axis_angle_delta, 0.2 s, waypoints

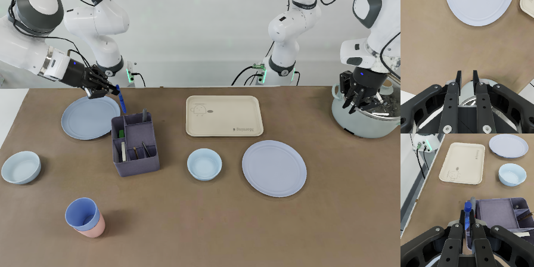R 400 -277 231, -11 74 -67, 99 13 -2, 9. L 529 424 290, -1 7 -100, -90 -44 -2, 21. Camera 1041 -33 886, -58 3 -81, 3 100 2

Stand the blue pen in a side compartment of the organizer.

right position: 1.6 1.0 -0.6; rotation: 0.90 0.02 0.43 7.9; gripper: 0.0
left position: 0.0 0.0 0.0; rotation: -0.41 -0.42 -0.81 0.4; gripper: 2.1
